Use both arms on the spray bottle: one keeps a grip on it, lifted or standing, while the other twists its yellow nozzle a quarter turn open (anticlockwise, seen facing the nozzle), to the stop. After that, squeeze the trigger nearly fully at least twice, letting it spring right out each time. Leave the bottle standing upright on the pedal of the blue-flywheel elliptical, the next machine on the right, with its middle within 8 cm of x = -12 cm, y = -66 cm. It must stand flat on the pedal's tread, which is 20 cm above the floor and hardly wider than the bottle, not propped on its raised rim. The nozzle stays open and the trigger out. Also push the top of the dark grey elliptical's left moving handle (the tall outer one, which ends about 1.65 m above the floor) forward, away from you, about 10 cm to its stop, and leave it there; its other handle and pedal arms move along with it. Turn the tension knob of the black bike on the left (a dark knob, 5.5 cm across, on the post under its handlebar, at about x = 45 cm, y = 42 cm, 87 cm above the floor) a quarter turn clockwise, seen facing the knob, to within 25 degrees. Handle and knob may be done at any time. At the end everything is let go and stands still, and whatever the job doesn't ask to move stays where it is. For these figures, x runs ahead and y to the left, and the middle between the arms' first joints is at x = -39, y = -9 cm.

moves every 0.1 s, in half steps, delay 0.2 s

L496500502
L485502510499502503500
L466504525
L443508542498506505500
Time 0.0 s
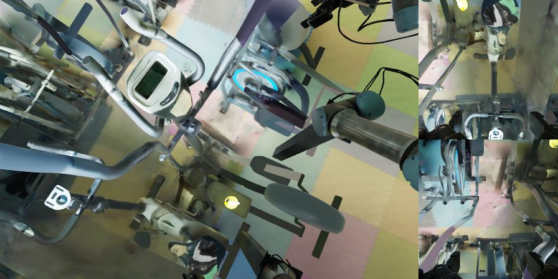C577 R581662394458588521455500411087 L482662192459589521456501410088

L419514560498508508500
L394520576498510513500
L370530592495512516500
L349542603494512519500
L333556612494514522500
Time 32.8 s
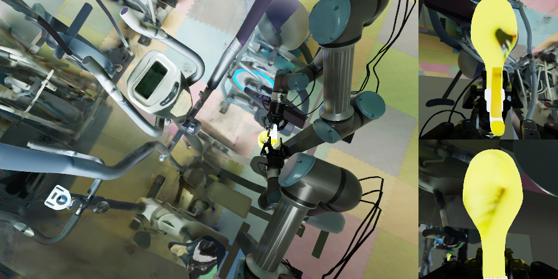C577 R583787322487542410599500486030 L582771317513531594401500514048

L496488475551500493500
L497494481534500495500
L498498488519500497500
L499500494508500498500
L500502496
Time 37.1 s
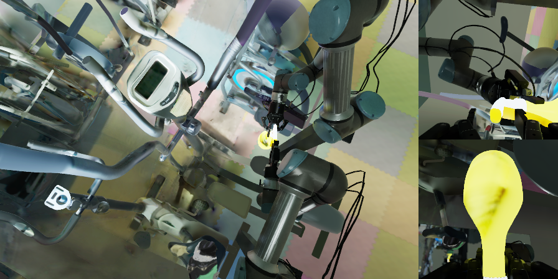C577 R583787322487542410599500486030 L582768312514499599511599500056

L505526513499500503520
L505518527499500503506
L506514536
L506510540
L504508532
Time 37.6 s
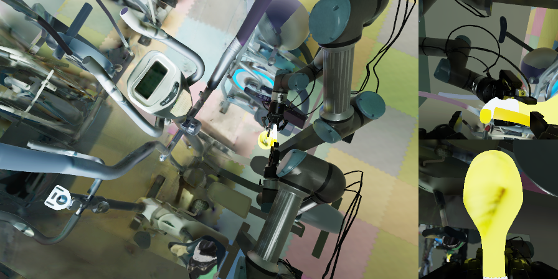C577 R583787322488542410599500486030 L582771313514499599511599500088

L504504523
L500502513
L499502507
L499502494
L498502483
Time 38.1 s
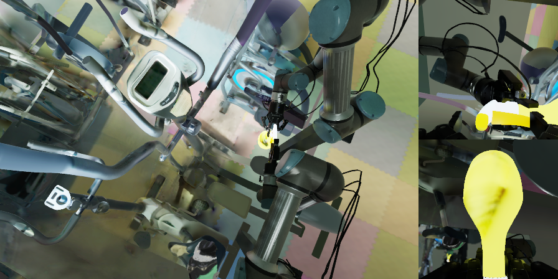C577 R583788322488542410599500486030 L583772317514499599511599500088

L496502475
L496502468
L496506468
L496506468
L497506474
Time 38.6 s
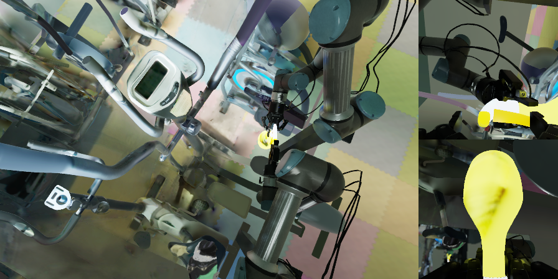C577 R583788322487542410599500486030 L582772315514498599511599500088

L498506480
L498506488
L499506498
L501506506
L502506512
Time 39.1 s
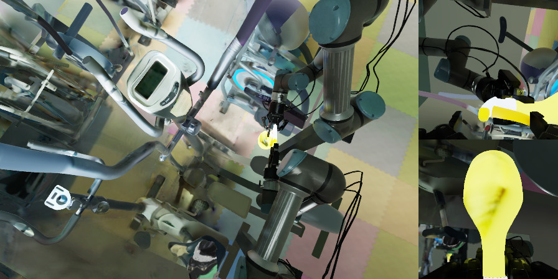C577 R583787322487542410599500486030 L582772311514498599511599500088

L501506515
L502504517
L501502515
L501502515
L501502515
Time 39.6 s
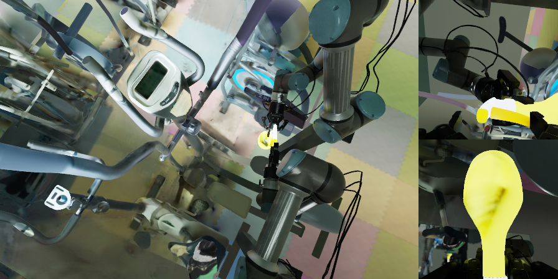C577 R583787322487542410599500486030 L582772312514499599511599500088

L500502513
L500502513
L501502511
L501502511
L501502511
